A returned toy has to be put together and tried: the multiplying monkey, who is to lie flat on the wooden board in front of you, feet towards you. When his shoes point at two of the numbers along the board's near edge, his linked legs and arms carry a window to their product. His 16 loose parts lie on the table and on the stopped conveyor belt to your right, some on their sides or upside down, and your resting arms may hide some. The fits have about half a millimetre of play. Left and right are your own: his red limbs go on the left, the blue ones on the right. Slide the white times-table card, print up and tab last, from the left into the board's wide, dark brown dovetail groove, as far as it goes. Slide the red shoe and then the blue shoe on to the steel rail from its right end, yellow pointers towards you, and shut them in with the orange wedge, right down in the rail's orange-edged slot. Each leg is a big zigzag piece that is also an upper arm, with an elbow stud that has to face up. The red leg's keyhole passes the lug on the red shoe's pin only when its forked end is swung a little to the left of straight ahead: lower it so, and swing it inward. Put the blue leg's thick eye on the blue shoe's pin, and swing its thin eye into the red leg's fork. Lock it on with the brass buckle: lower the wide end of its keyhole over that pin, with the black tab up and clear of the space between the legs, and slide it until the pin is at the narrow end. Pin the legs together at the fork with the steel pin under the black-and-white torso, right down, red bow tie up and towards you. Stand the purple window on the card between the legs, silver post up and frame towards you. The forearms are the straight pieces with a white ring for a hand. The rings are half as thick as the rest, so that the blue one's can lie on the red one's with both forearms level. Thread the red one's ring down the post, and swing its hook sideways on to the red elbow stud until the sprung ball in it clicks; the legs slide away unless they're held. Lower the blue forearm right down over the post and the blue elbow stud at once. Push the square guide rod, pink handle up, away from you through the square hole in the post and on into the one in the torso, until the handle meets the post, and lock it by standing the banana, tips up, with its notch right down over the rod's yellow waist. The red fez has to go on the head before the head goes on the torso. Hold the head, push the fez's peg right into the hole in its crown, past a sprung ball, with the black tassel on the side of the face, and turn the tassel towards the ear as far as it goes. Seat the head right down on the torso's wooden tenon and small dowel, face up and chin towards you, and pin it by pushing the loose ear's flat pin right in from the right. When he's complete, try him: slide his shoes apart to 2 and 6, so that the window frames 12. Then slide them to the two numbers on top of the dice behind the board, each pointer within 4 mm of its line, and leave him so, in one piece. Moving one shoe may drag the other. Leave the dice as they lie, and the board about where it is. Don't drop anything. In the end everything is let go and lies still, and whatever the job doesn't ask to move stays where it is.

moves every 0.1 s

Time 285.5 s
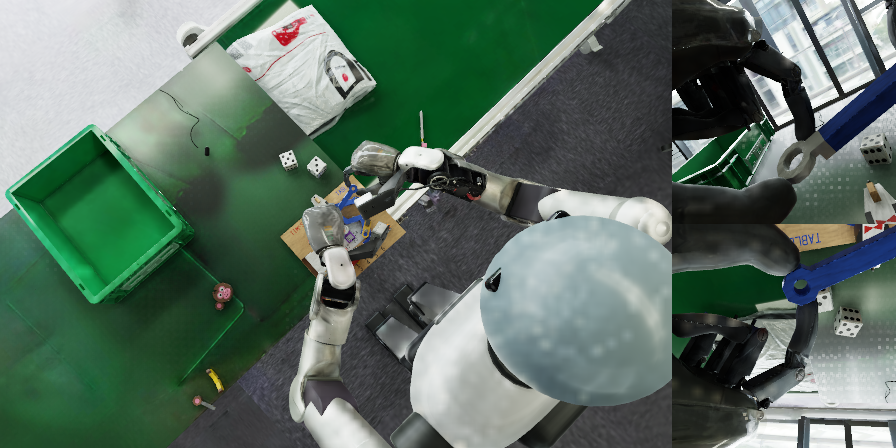C580 R508759317460588475419479554019e607751305 L495763298475592530515535407025e487746200

R500500500500500500486
R500500500500500500486
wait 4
L500500500500500500523
L500500500500500500523
L500500500500500500515
L500500500500500500505
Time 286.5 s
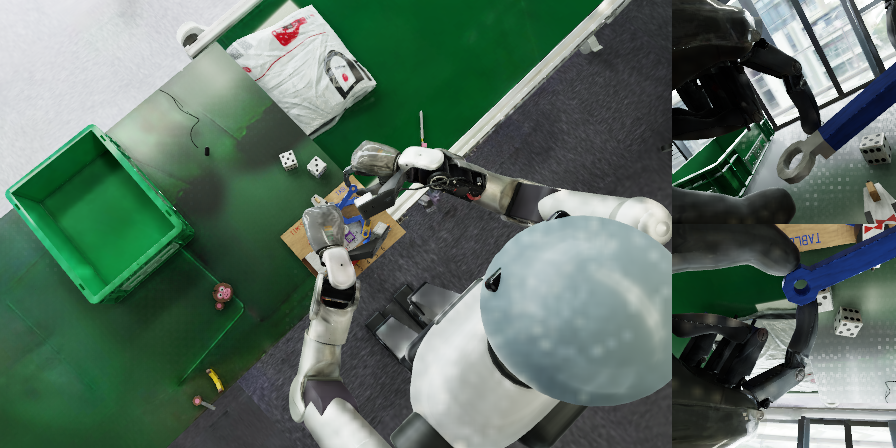C580 R508759317460588475419479554019e607751305 L495763298475592530515534407038e487746200

hold
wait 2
L503489497
L506479494
L509466491
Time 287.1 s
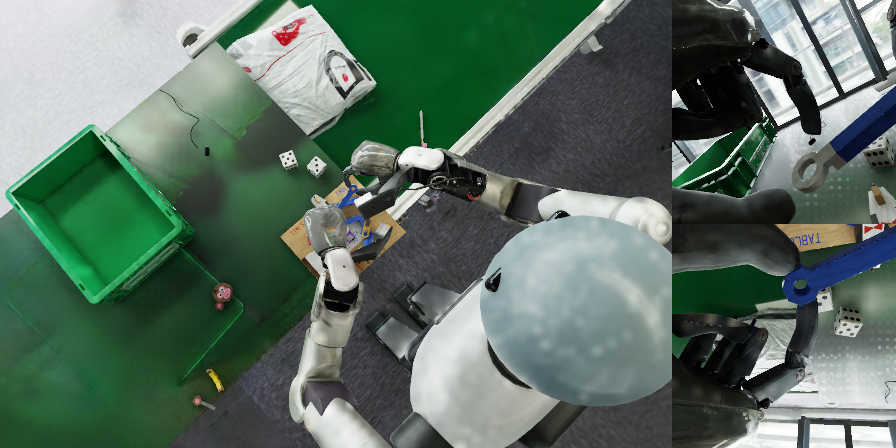C580 R508759317460588475419479554019e607751305 L496758296475592529515533407039e487746201

L511459489
L507473494
L502491500
hold
